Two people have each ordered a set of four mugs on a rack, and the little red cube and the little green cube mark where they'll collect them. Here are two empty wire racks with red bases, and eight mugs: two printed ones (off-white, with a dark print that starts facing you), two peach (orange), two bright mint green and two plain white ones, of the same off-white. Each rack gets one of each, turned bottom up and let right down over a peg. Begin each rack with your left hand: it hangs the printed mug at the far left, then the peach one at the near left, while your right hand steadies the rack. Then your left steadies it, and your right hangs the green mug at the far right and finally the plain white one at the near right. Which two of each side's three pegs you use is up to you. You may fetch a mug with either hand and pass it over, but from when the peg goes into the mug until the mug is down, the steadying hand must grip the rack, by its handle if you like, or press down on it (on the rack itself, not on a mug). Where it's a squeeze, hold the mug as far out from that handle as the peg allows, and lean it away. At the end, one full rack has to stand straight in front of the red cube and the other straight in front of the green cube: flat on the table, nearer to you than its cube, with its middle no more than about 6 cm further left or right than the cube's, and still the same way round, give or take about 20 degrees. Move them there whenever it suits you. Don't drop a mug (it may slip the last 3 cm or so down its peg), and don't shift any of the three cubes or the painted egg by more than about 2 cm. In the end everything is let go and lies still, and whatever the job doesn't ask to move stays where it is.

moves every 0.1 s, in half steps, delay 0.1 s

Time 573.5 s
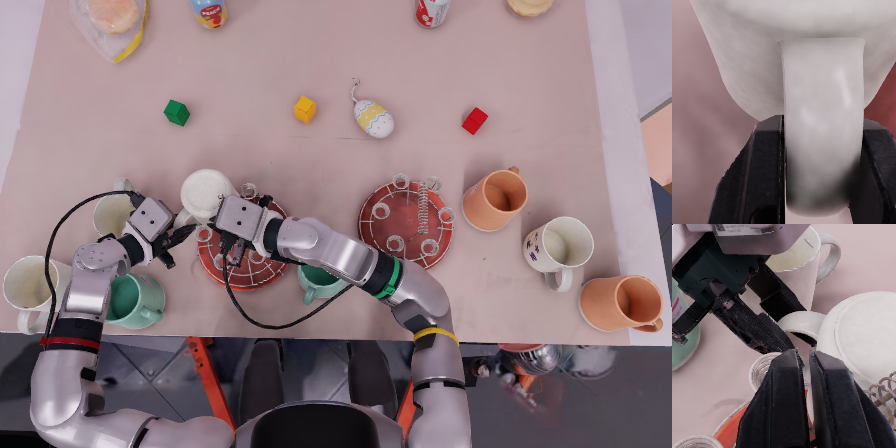C575 R452673294411539524526499597004e532663262 L439697300554563557572500431019e418655230

R514524505491504492500 L496512495
R514526505491504492500 L500500500500500500490
R514524505491504492500
R512524504492504490500
R514524505492504490500
R514524505491504492500 L500500500500500500518
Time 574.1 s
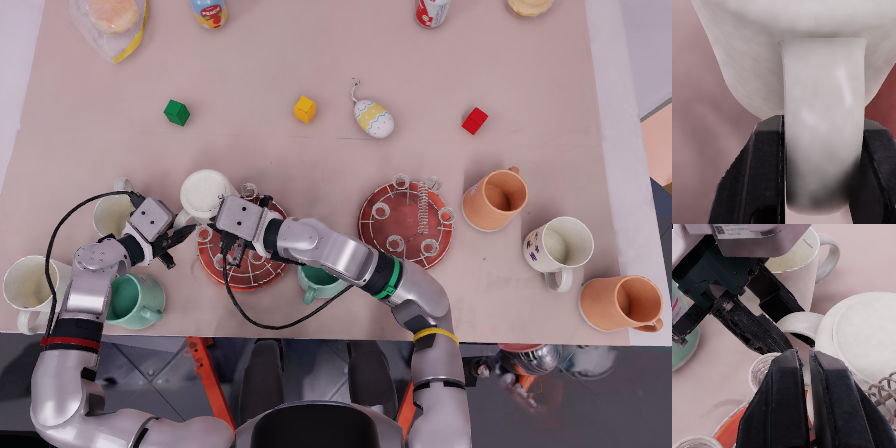C575 R452673294411539525526499596004e532663262 L439698300553563557573500431019e418655230

R512524504491504492500 L500500500500500500518
R512524504491504492500 L502498501501500498514
R514524505491504492500 L502492504
R512524504493502493500 L502492504
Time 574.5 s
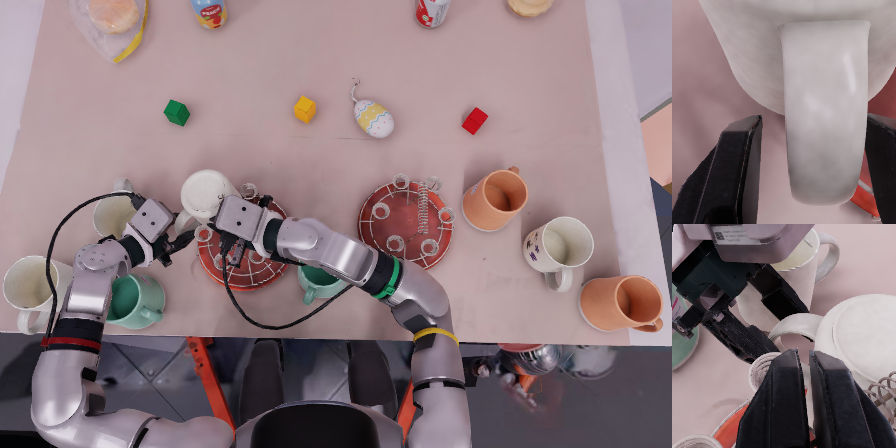C575 R452673294411539525527499596004e532663262 L438699300553564556573500431036e418656230

R512524504493504493500 L502494504
R512524504493504493500 L503494502
R514522505491504492500 L502494501
R514526505491504492500 L502496501
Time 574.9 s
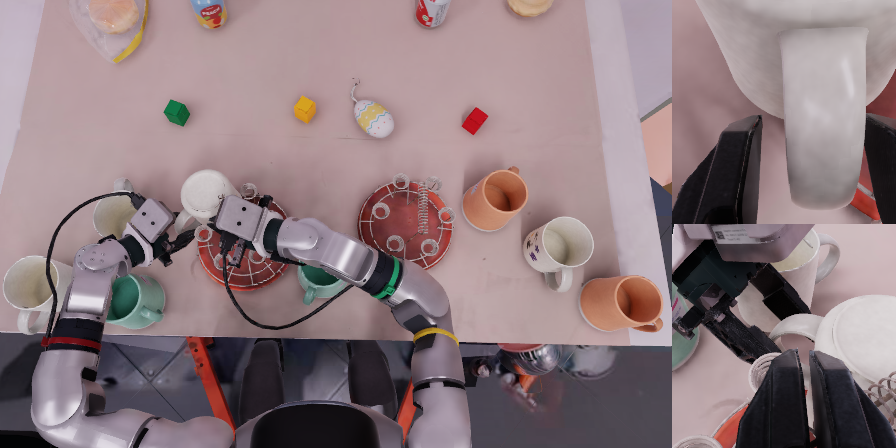C575 R452673294411539525526499596004e532663262 L439699300553563556573500431036e418655230

R514526505491504492500 L487474491
R514524505491504492500 L472452481499498502500
R512492496495502497500 L480432479505504496500
R511458488499502502500 L500426483511512491500
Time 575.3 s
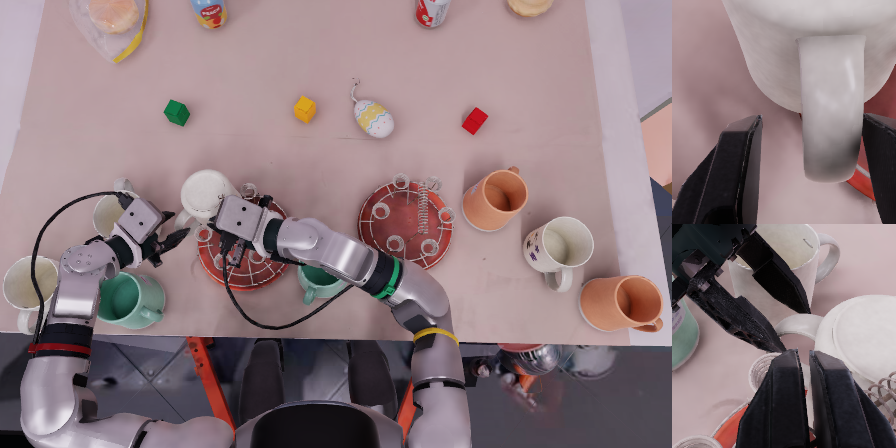C575 R452673294412539525527499596004e533663262 L435692299552563557573501432036e417652228

R537452499497500505500 L520436499519518486500
R559446514495498511500 L529448511525518485500
R566446521494498513500 L530462513522516486500
R567456515493498510500 L527464514524514487500
